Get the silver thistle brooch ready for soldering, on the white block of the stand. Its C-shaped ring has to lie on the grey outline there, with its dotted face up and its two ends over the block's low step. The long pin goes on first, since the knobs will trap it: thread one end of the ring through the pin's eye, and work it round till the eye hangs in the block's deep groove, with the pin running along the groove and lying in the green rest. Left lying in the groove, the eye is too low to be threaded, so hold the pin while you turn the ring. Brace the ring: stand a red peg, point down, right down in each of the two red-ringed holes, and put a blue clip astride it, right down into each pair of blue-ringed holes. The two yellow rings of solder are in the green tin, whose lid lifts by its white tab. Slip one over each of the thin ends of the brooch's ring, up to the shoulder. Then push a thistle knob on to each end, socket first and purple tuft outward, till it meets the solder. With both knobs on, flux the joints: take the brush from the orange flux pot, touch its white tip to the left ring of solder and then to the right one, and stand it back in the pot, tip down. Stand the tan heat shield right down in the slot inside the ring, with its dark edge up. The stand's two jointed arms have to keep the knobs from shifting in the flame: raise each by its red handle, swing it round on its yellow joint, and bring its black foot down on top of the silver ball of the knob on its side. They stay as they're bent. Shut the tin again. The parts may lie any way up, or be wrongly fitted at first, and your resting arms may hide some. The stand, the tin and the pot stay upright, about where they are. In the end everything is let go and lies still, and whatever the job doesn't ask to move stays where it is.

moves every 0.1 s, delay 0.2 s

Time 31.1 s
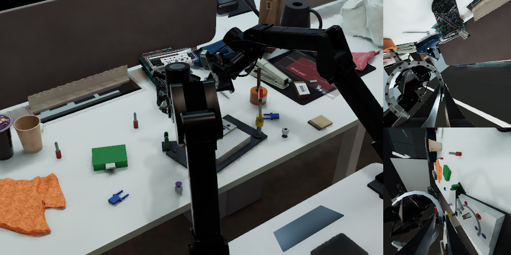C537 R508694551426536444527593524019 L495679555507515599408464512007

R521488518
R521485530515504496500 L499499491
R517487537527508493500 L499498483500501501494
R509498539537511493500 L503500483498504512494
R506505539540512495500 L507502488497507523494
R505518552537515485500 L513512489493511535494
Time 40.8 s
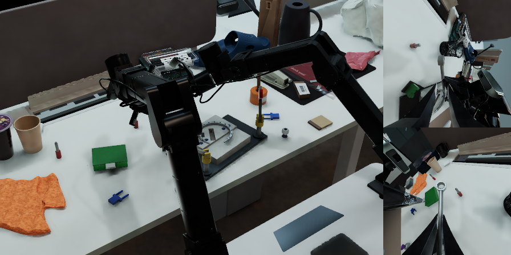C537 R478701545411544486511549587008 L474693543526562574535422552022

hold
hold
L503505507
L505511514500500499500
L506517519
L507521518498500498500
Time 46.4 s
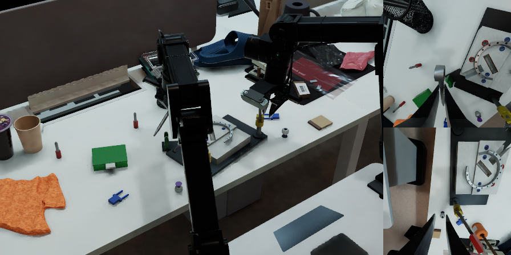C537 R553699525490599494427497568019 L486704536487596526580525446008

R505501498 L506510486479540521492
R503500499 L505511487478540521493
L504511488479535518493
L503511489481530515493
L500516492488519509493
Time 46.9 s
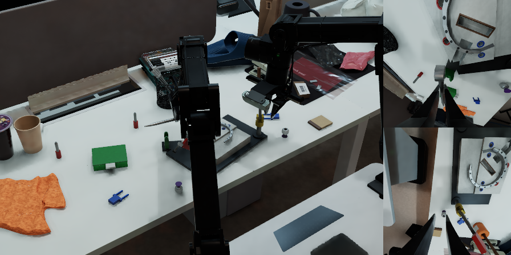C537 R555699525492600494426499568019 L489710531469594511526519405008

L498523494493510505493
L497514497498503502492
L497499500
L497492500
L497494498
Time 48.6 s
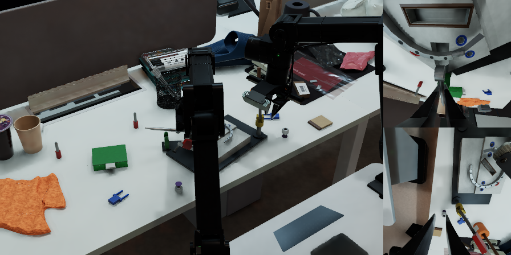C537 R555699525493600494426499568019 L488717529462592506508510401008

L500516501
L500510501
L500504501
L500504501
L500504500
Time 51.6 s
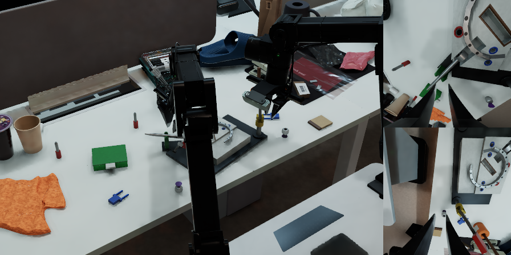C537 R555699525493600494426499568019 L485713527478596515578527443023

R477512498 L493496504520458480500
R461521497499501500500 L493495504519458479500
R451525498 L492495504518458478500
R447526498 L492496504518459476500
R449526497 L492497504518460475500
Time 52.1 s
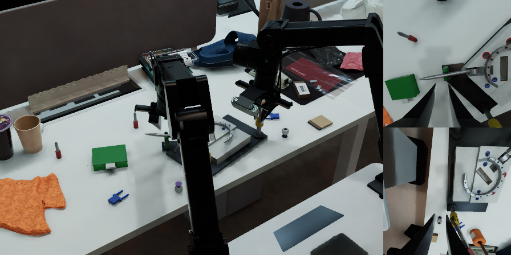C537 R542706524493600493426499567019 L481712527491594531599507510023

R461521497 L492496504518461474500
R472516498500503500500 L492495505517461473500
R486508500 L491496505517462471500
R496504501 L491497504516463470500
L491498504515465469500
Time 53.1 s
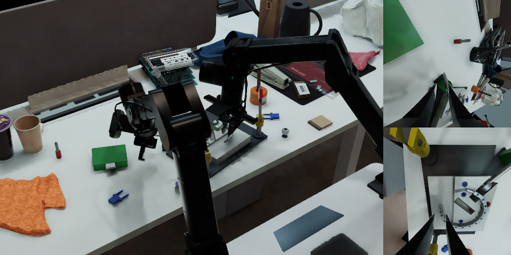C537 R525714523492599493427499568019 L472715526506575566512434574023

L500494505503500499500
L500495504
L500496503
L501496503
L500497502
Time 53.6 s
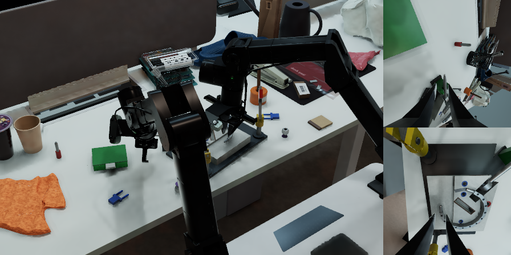C537 R526715523492599493427499569019 L472714527506573568507432573023

L500497502
L500498502
hold
hold
hold
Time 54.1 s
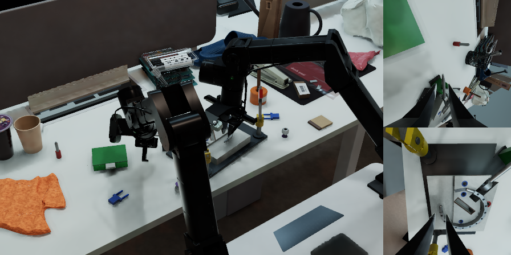C537 R526715523492599493427499569019 L472714528507572569507431572023

hold
R500506499 L501506507
R499512499 L501513514500499500500
R498516499 L501513511
R497516499 L501509504
R498510498 L499503501
R499504499 L499503500
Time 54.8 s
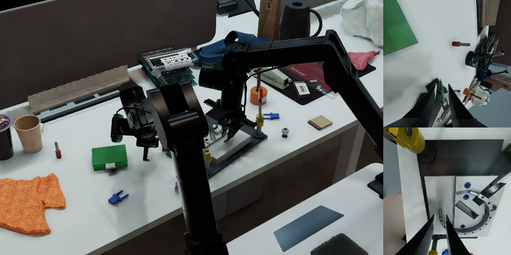C537 R526719523493600493428499569019 L472716531507572569507430571023

L499504499
L499504499
L500503499
L500502499
hold
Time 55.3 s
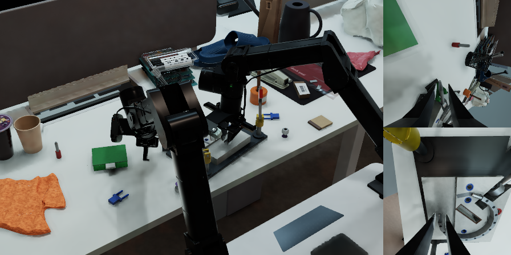C537 R525721523493600493428499569019 L472716531506572569507431572023

hold
hold
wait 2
R499499499499500500480 L500501500500500500477
R499499499499500500480 L500501500500500500477
R500499499499500500491 L500501500500500500489
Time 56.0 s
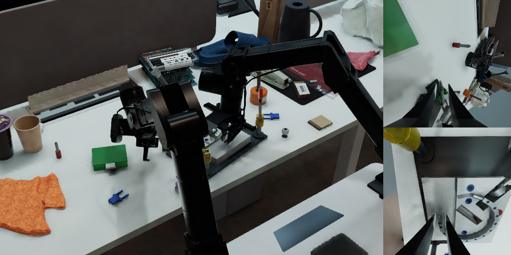C537 R525721523493600493428499569009 L472716531506572569507431572011

R501501499499500499494 L500500500500500500493
R500501499500500500494 L500500500500500500493
R500501500500500500494 L500501500500500500493
hold
hold
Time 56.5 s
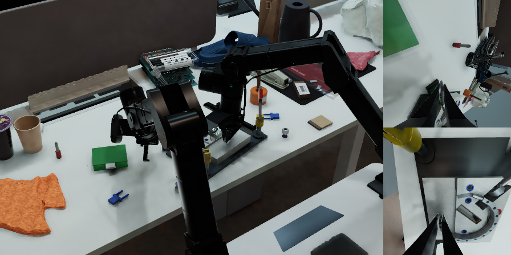C537 R525720522493599493427499569007 L472717531506572569507431572007

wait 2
R499499500500502500494 L500501499501500494493
R499497499500504500494 L499502499501501488493
R497497497500510500494 L499502499502501485493
R495497496500516500494 L499501499501501485493
R493498496500519500494 L500499500501500490493
R492499498500520500494 L501497500501500495493
R492500499500521499494 L501496501
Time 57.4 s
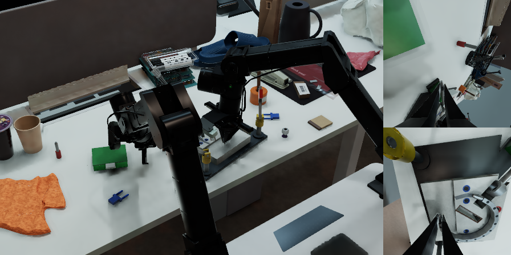C537 R524719520491599494440500580007 L471719531519569570494430571007

R493501499500521499494 L501496501
R494500499500521499494 L501496501
R494500500501520499494 L501496501
R493500501501520499494 L501496501
R493501500501521499494 L500497501
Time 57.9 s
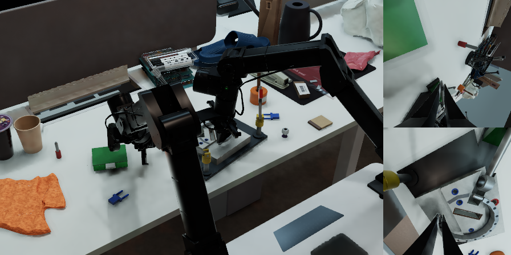C537 R519719519490599496467500594007 L471718531520568570493430571007

R494501501500521499494 L500497501
R494501501500521499494 L500498500
R494501503501520499494
R494501503501519499494
R497500502501512499494 L504499500
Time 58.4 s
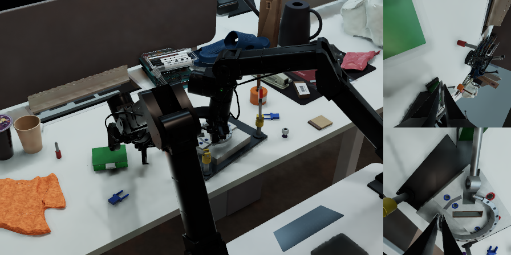C537 R515719518489599498497501600007 L472718531520568570493429570007

R500500502501505499494 L508499501
R502500502 L510500501
R501501503 L510501501
R501501502 L509501501
R501501502 L508501501
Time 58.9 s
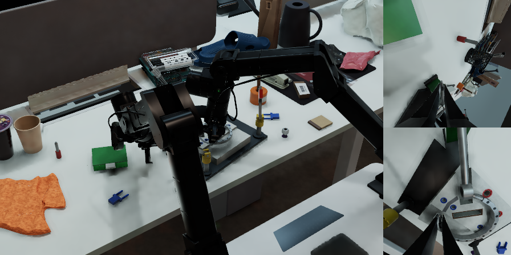C537 R514719518489599499507502600007 L475717531521568570493429570007

R501500502 L505501501
hold
L498501500
L498501500
hold
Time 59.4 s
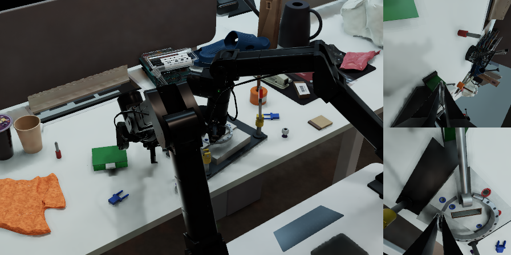C537 R514720519490600500507500600007 L478717531521568570493429570007

hold
hold
hold
hold
R503500500500495500494
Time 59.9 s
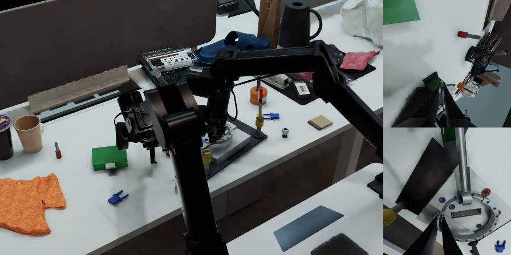C537 R514719519490600500507500600007 L477718531520568571493429570007

R505500500500489500494
R506499500500485500494
R506497499500484501494
R505496498500484501494
R504496497500484501494
R505496498500484502494
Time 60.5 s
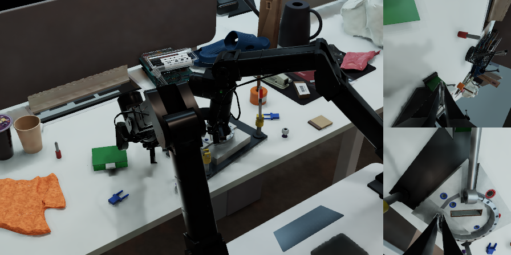C537 R518721519492600500488499599007 L477718531520568571493429570007

R505496499499483502494
R504496498499483502494
R503497498499483501494
R502496497499484501494
R502496496499484501494
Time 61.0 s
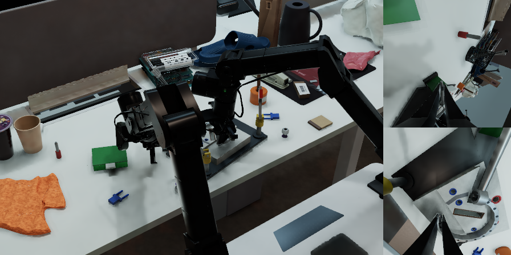C537 R521720519492600498465499594007 L477718531520568570493429570007

R502497495498489501494
R500497495498494501494
R500497496498498501494
R500497496
R499497496
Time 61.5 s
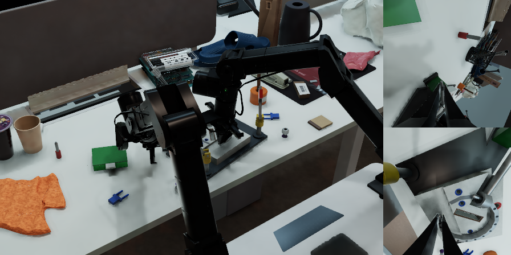C537 R521720519493600497453500588007 L477718531519568570493429570007

R499497496
R499497497
R499497498
R499498499
hold
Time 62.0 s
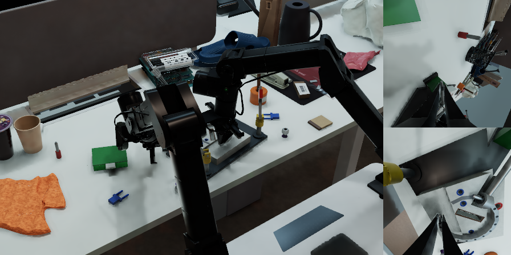C537 R521720519493600495453501588007 L477718531520568571493429570007

hold
hold
R501500498501494502494
R502501497501489503494
R502501498501488502494
R501501501501490501494
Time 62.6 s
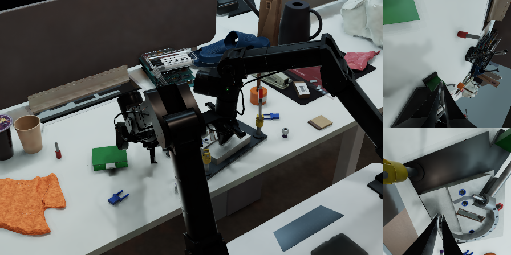C537 R522720518491599495447500585007 L477718531520568571493429570007

R500500502500494501494
hold
hold
hold
hold
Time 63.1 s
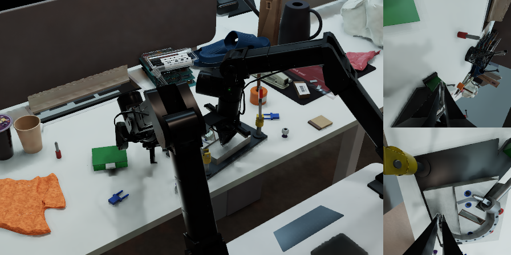C537 R523720518491599494440499580007 L477718531520568571493429570007

R501500501500494500494
R503500502501488500494
R504500503500484500494
R505500503500482501494
R503500501500488501494
R500499499500495501494
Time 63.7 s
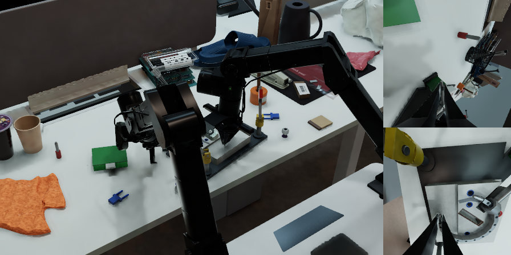C537 R525720520493599493428499569007 L477718531520568571493429570007

hold
hold
R501500501500493500494
R502500503500487500494
R503500505500483500494
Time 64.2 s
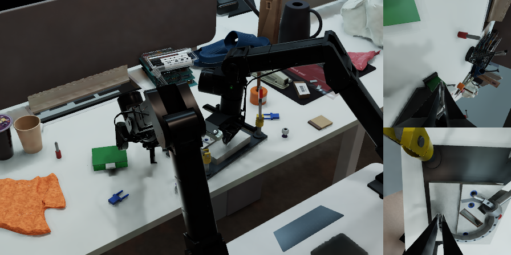C537 R525720520493599493423499564007 L477718531520568571493429570007

R503500505500482500494
R501501501499488500494
R499502498499494500494
R498502497
R498502496
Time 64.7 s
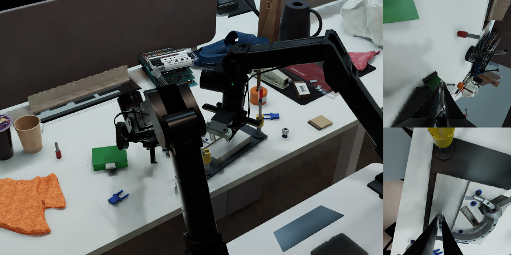C537 R527719523494600492413499549007 L477717531520568571493429570007

R498502496
R498502496
R498502496
R499501496
R499501497
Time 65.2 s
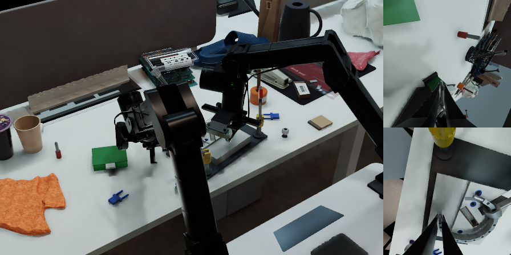C537 R527719523495600492413499548007 L477718531520568570493429570007

R499501497
R499500497
R499500497
R500500498
L501499501
hold
R501501500
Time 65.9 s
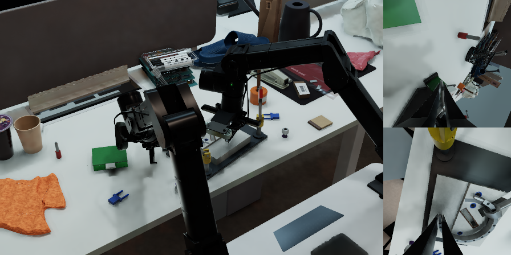C537 R527719522495599491412499548007 L477718531519568570494429570007

R502501502500499500494
R502501503500498500494
R504500508 L502499501
R503500509 L502499501
R503500508 L502499501
R503500508503501499494 L502499501
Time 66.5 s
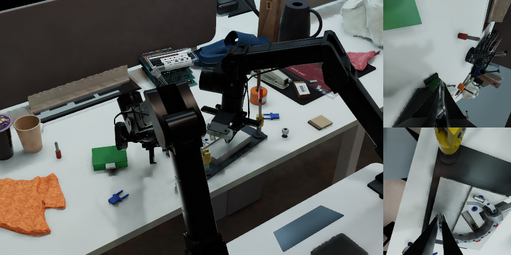C537 R527720521494599489411500545007 L476718531519569570494429570007

R503500508503502499494 L502499501
R503500508503502499494 L502499500
R502500509503502499494 L502499500
R502500508503502499494 L502499500
R502500508503502499494 L502499500
R502500507503501499494 L502500499
R502500506
R501500505
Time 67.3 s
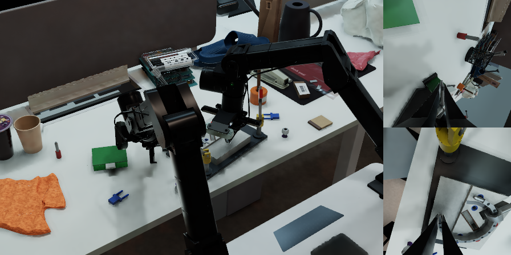C537 R527720522495599490411500545007 L477718532519568571493429570007

R501500503
hold
hold
hold
R501500501500496500494
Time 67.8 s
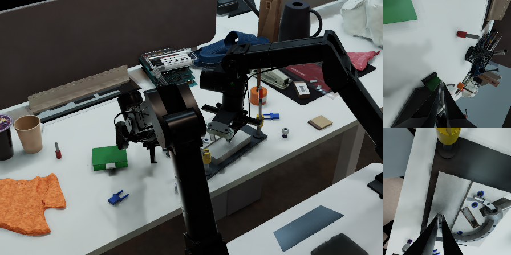C537 R527720523495600491411500545007 L477717532520568571493429570007

R502500501499492500494
R503500502499488500494
R502500502499487500494
R501501501499487500494 L497501500
R501501499499487500494 L497501500
R500501497498491500494 L497500501
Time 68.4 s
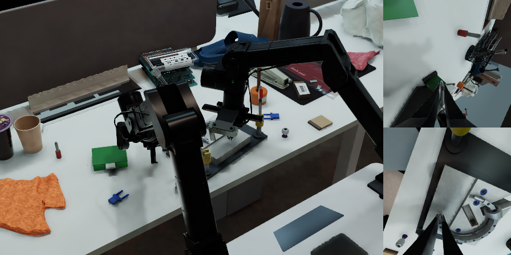C537 R529720526497600492406500533007 L478717531521568571493429570007

R499501495498494500494 L497500501
R499501494498497501494 L497500501
R499500493498498501494 L497500501
R499500493497498500494 L498500501
R501499493497498500494
